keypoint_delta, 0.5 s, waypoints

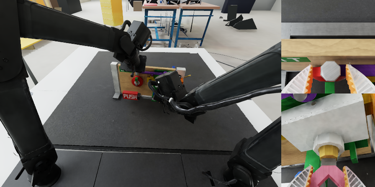R 106 368 445, -2 47 88, 93 33 -16, 29. L -20 291 523, 12 72 69, 98 0 -17, 31. Camera 487, 0 65 76, 100 0 0

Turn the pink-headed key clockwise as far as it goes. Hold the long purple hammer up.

R499500492515507496487497500 L489454452506500498497500500
